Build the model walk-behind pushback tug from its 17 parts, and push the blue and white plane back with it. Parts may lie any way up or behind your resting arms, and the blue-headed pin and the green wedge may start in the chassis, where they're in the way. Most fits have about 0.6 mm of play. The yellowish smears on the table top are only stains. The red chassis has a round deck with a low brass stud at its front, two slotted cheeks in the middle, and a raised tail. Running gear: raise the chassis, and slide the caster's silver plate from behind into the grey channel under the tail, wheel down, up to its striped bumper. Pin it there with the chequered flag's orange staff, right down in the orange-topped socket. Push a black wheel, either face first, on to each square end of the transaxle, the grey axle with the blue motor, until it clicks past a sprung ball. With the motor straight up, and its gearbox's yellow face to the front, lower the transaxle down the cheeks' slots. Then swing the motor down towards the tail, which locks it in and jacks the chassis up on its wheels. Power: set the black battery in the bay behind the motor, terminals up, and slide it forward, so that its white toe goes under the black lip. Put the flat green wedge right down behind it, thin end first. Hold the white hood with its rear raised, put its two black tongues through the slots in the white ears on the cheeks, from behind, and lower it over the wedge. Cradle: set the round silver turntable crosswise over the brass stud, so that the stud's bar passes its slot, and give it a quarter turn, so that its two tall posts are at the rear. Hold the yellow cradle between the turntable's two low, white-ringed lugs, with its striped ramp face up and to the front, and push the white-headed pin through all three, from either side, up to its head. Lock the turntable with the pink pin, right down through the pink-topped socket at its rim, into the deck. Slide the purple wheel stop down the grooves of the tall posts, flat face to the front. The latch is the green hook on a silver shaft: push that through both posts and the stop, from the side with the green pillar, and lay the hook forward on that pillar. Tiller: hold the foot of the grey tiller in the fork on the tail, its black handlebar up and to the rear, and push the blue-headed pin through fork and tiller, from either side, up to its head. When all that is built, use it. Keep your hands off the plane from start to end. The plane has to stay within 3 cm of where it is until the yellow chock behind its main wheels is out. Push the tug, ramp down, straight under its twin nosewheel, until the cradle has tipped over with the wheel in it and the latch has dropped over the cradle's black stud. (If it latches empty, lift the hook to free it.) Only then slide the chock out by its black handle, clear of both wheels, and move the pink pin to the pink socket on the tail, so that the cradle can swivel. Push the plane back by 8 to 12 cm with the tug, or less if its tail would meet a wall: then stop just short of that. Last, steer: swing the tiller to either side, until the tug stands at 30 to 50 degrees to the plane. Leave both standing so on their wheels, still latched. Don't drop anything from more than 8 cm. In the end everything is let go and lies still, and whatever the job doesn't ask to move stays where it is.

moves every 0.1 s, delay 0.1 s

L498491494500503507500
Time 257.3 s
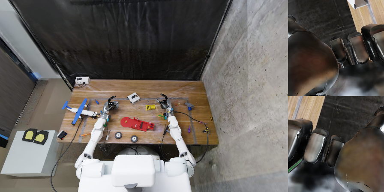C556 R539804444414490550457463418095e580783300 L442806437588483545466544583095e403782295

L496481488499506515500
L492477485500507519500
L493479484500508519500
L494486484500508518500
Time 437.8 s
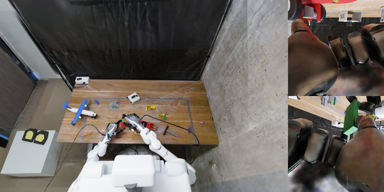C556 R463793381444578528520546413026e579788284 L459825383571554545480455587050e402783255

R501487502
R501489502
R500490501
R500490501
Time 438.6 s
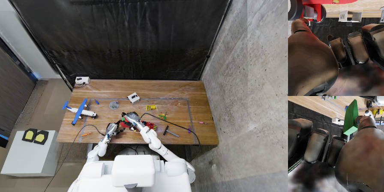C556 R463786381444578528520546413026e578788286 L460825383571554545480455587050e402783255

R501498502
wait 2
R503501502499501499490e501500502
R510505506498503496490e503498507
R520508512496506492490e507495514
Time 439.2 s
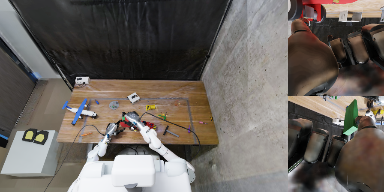C556 R464786382445579528519545413026e578787288 L460825383571554545479455587050e402783255

R531510516494508489490e510492521
R539508517493510488490e514488526
R547506517492513488490e516485530
R551502514490514489490e517482532
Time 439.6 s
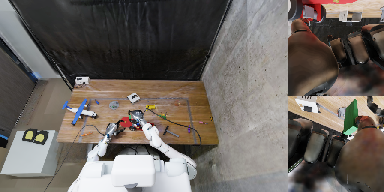C556 R478792388462589525512532406026e582784295 L460825383571554545479455587050e402783255

R551497510490515492490e517479533
R549492505490515494490e517477531
R544490499490514497490e517476529
R537488496490513500490e516476526
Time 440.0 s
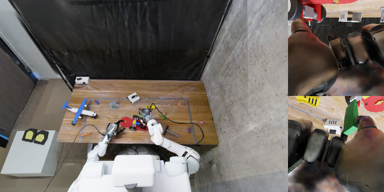C556 R498793391476596516493515401026e588776306 L460825383571554545479455587050e402783255

R529488494491511502490e514477522
R521489493493508502490e511480517
R514490494496506502490e509484512
R508494496498504502490e506490508
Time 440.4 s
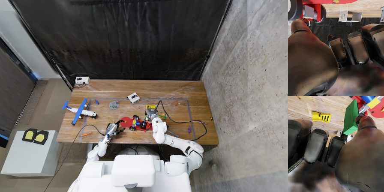C556 R509789388475597507478501402026e592769314 L460825383571554545479455587050e402783255

R503497499e503495503
hold
hold
hold
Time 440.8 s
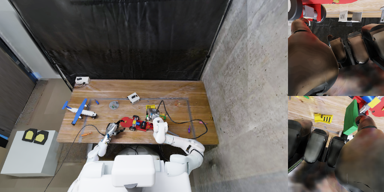C556 R511788387474596507476500403026e594767315 L460825383571554545479455587050e402783255

hold
R500516500
R500531500
R501534496
R502531496e495519474
R502526498e493519474
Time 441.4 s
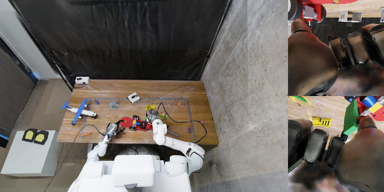C556 R510796388474596507477501403026e594770310 L460825383571554545479455587050e402783255

R501527497
R501522497
R501517498
R501513499e493510485
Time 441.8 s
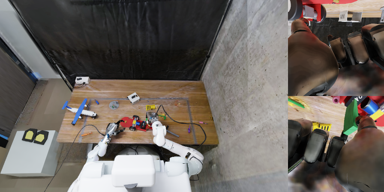C556 R510804388474596507476501403026e592775302 L460825383571554545479455587050e402783255

R501511499e492511485
R501511498
R501511499
R501510499
